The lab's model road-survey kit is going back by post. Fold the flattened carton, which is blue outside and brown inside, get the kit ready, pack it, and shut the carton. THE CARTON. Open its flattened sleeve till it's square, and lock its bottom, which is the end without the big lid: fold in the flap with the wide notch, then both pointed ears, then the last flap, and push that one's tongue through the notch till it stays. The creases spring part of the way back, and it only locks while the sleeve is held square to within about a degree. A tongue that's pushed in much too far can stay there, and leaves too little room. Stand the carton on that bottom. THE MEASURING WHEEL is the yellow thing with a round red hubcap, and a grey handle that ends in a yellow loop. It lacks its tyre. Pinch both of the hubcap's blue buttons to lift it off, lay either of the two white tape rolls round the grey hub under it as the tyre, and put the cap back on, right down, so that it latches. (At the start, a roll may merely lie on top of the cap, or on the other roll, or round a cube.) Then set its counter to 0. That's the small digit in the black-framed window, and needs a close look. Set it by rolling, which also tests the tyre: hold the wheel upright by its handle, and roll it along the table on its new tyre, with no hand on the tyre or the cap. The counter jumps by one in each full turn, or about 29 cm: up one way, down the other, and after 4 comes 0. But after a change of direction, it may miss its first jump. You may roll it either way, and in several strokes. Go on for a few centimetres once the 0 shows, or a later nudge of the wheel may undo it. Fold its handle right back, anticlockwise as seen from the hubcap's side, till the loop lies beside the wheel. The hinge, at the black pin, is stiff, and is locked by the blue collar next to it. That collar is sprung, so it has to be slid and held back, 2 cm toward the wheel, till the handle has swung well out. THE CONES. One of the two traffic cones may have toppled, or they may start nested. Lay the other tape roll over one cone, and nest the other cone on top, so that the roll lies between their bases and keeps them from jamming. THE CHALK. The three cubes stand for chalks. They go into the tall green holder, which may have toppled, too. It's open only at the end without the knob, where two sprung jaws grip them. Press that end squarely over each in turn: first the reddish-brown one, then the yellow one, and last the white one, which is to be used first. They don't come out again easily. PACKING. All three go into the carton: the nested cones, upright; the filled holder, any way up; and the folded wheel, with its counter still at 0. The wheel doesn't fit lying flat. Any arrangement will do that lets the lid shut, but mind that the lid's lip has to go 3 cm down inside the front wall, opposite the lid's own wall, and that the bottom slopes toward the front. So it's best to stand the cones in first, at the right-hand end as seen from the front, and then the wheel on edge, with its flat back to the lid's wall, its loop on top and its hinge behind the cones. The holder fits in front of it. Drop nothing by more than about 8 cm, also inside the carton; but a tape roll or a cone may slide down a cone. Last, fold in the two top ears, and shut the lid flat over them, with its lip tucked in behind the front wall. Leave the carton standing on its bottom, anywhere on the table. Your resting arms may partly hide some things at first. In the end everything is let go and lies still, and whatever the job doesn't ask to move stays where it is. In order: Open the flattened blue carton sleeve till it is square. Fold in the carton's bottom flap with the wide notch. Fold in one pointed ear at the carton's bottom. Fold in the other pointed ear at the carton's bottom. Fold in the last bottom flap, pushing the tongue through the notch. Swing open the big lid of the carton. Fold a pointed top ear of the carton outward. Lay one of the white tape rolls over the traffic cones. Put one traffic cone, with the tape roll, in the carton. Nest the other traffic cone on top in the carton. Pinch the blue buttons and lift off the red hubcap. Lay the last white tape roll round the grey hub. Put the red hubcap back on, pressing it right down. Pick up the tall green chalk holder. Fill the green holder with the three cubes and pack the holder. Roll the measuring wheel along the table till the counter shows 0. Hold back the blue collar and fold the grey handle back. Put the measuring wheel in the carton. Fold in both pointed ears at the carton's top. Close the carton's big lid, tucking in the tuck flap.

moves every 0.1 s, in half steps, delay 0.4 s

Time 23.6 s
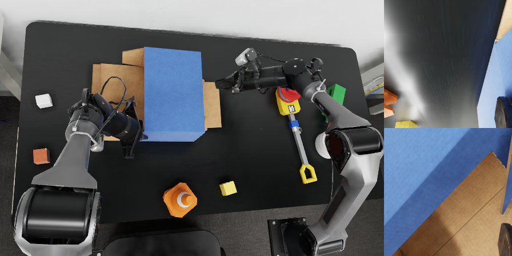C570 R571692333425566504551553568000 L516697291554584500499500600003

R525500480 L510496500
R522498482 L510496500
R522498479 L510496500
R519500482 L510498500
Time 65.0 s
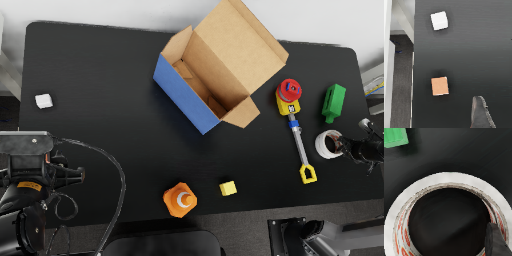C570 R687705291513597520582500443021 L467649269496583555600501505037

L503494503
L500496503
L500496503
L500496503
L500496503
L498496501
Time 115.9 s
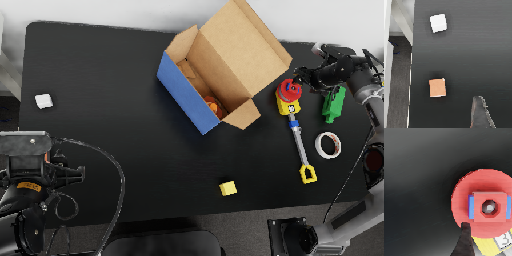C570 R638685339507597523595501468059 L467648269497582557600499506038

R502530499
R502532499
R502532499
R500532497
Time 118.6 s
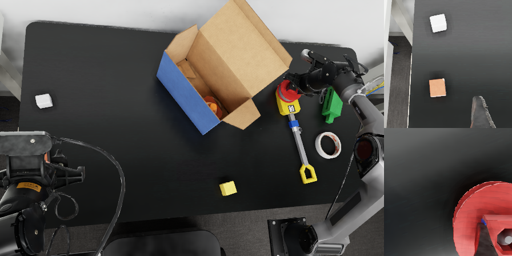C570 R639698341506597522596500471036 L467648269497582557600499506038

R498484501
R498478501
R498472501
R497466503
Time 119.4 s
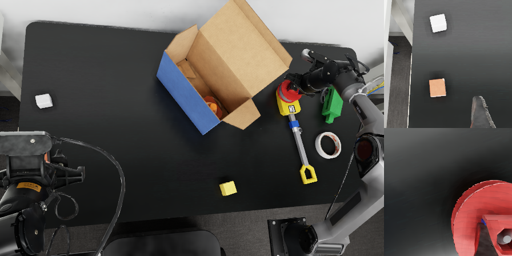C570 R639697341507598520596499472036 L467648269497582557600499506038

R497468505504502502490
R497472505
R497472505
R497474505
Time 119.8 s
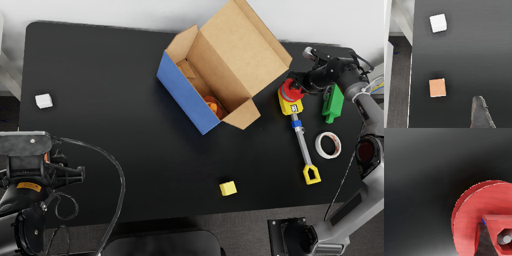C570 R639694341507598519596499472036 L467648269497582557600499506038

R497474505
R497474505
R497474505
R497474505
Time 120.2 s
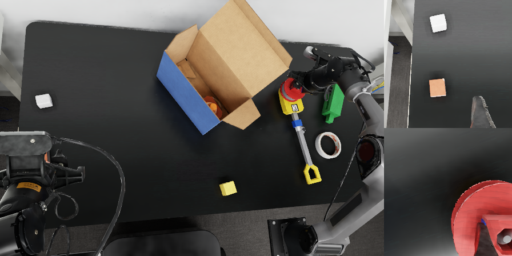C570 R639693341507598520596499472036 L467648269497582557600499506038

R497476505
R498478504
R497480503
R498480504
R498480504
R497482503
R497482503
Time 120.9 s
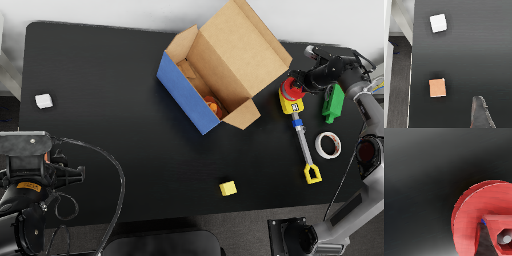C570 R639693341506598520596499471036 L467648269497582557600499506038

R498480504
R498482504
R497482503
R497482503
R498482504
R498492504
R498504504
R498514504
R497524503
R498532501
R498536501
R498524501503502500514
R500510503503502500512
R500504503503502500510
hold
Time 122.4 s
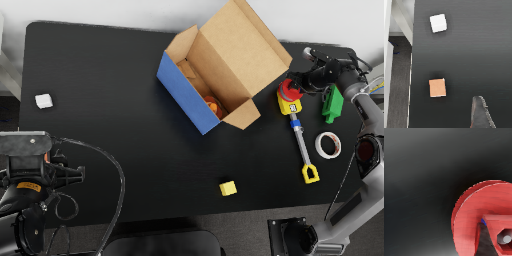C570 R639696341506598521596500472036 L467648269497582557600499506038

hold
hold
hold
R499502498
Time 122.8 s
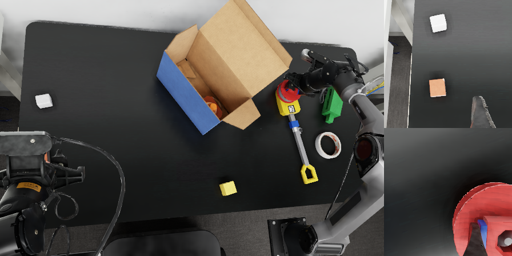C570 R639698341506597522596500472047 L467648269497582557600499506038

R499500498500500500460
R499500498500500500460
R498500501500500500464
R497500500500500500465
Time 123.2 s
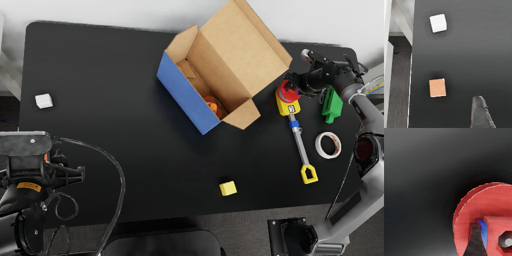C570 R639698341506597522596501471047 L467648269497582557600499506038

R497500500500500500465
R498494501
R498488501
R498482501
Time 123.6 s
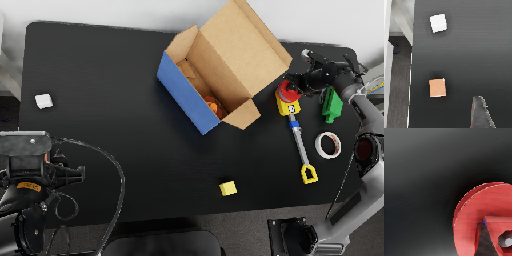C570 R639699341506597522596501471036 L467648269497582557600499506038

R498476501
R498470501
R498464504
R498452504
R497442505
R498450504
R498462504
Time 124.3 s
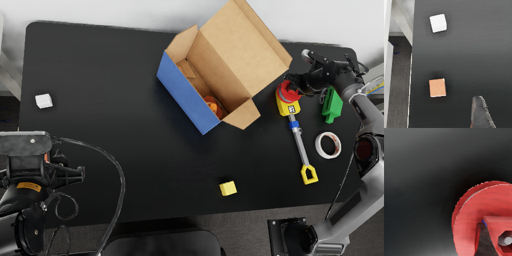C570 R639698341506598520596500471036 L467648269497582557600499506038

R495474504
R495478504
R497478505
R497478505
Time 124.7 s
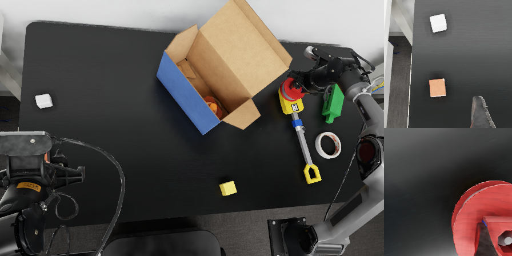C570 R639693341507598521595500470036 L467648269497582557600499506038

R497478505
R495478504
R495480504
R495482504
R495484504
R495486504
R495484504
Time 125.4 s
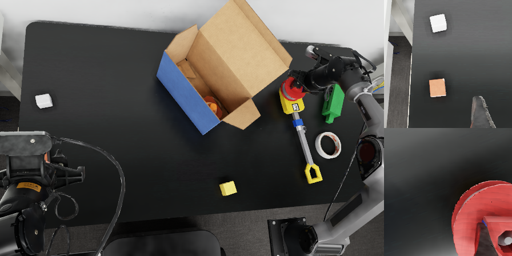C570 R639692341507598520595500470036 L467648269497582557600499506038

R497488503
R497490503
R497492503
R497492503
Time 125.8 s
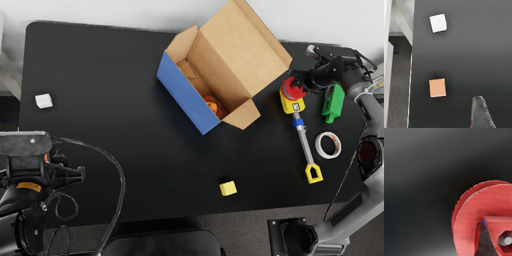C570 R639692341506598521595500470036 L467648269497582557600499506038

R497492503
R497492503
R498492501
R497492503
R497492503
R498492501
R498492501
R498492501
R498504501
R498516501
R498526501
R498536501
R497544500
R497548500
R499538498500500500514
R500526500500500500512
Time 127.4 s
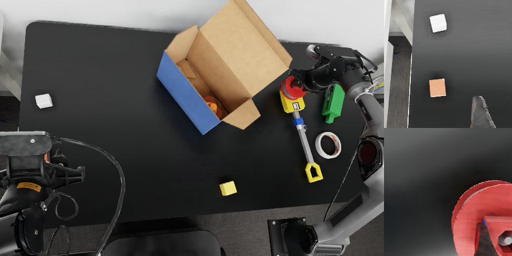C570 R639692341506597522596500471036 L467648269497582557600499506038

R500516500500500500510
R500514500
R500514500
R500514500
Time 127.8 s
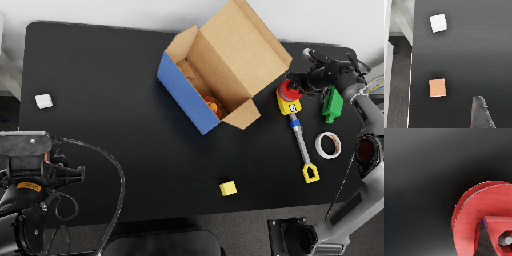C570 R639697341506597522596501471042 L467648269497582557600499506038

R500514500
R499514498
R499514498499500498460
R499514498499500498460
R499514498497500500465
R499514498497500500465
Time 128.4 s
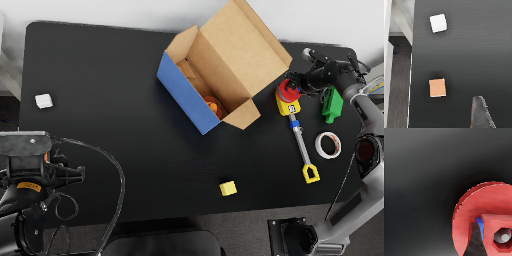C570 R639697341506597522596501471047 L467648269497582557600499506038

R499514498497500500465
R499508498
R500502500
R500496500
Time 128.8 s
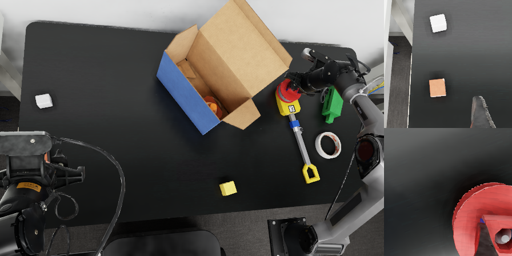C570 R639697342506597523596501471036 L467648269497582557600499506038

R499492498
R499488498
R499484496
R499474496
R499464496
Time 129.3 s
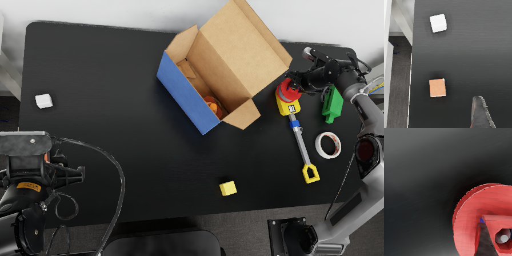C570 R639696342506597523596501471036 L467648269497582557600499506038

R497472497
R497484497
R497494497
R497498497
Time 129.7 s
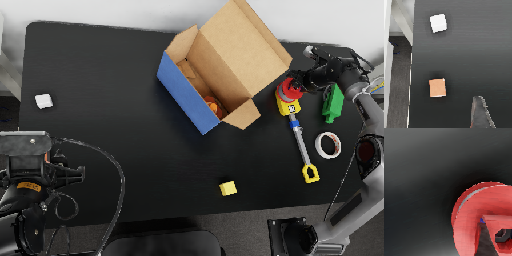C570 R639693342506597522596500471036 L467648269497582557600499506038

R497498497
hold
hold
hold
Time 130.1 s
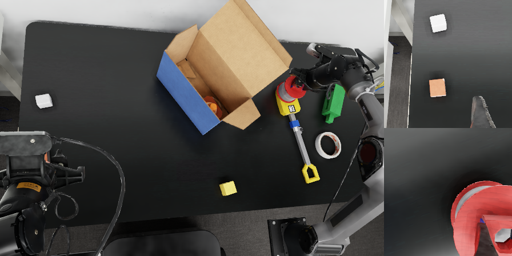C570 R639690342507597522596500471036 L467648269497582557600499506038

hold
hold
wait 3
R537482514510502497490
R574464524521502494490
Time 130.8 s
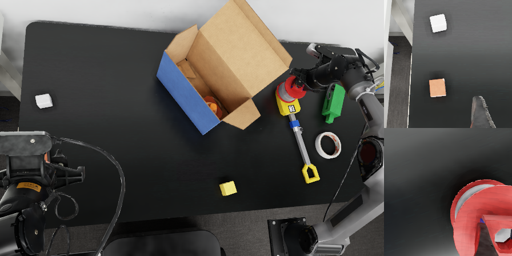C570 R639690341506597521596500471036 L467648269497582557600499506038

R612462527525504490490
R631470524527504488490
R621502502515504490490
R607532482504502492490
R565572460488502502490
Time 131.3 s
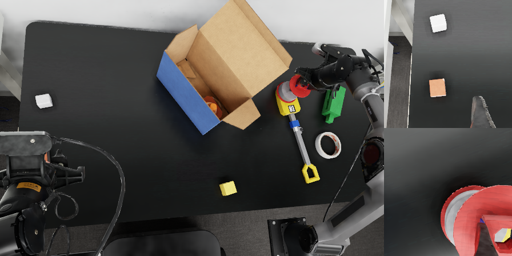C570 R645687343508596526595500470036 L467648269497582557600499506038

R531600446476500509490
R507610455478500511490
R498608466482500510490
R500596482491502505490
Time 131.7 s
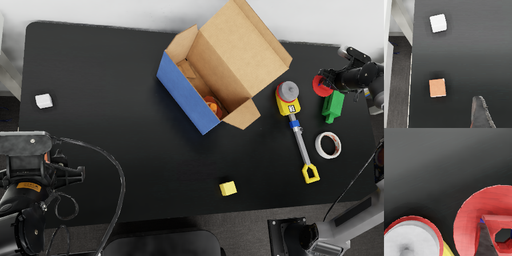C570 R664686343513594533595498468036 L467648269497582557600499506038

R503586495
R504560499
R505538496
R505522496498502501525
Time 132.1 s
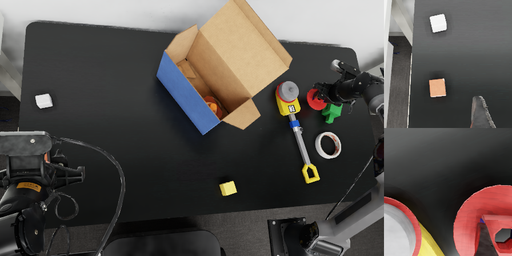C570 R665700336508597523595499468036 L467648269497582557600499506038

R505518496498502501525
R505516496498502501521
R505516496
R505516496
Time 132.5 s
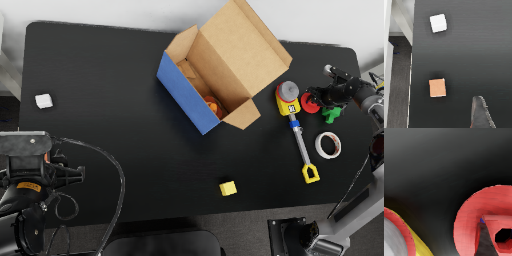C570 R665707336508597522595500469037 L467648269497582557600499506038

R505516496
R505516496
R503514497
R502508499
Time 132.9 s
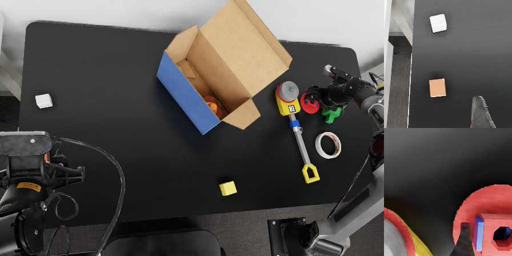C570 R665707336508597522595500468060 L467648269497582557600499506038

R500504500
hold
hold
R500472497
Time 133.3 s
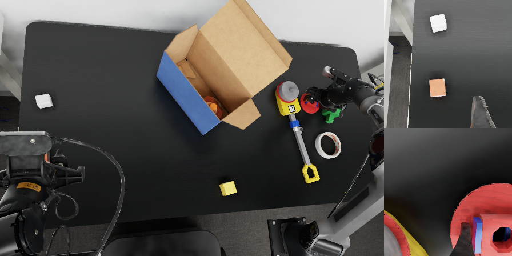C570 R666709335507597521595500468060 L467648269497582557600499506038

R500440497
R518412490507502496495
R540394488515504493495
R561404468518506490487
R571424445515510490489
R565464416506512495484
R555490400500514500489
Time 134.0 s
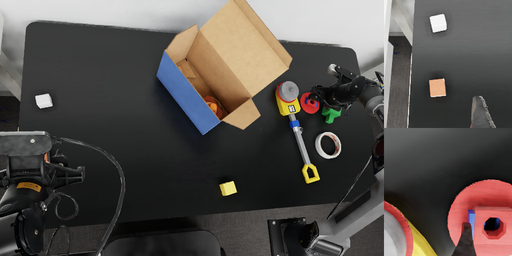C570 R667701335508597523594500467057 L467648269497582557600499506038

R542508388495516504486
R534516384494516505490
R526514383495516504492
R523510383497516503500
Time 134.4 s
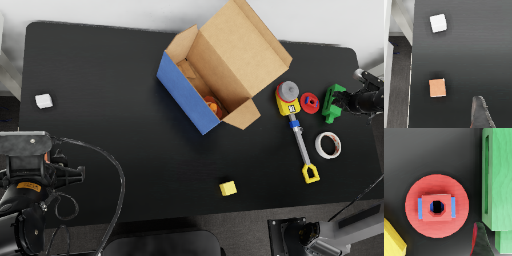C570 R678691326514595529592499460038 L467648269497582557600499506038

R513512381497516503500
R506514381495518504500
R501510422497510503500
R498502463
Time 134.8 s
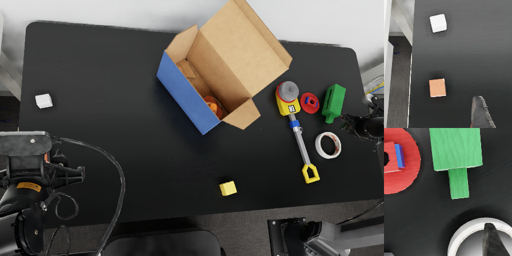C570 R684694306513596523587500451024 L467648269497582557600499506038

R499494493
R500492500
R500494500
R500494500
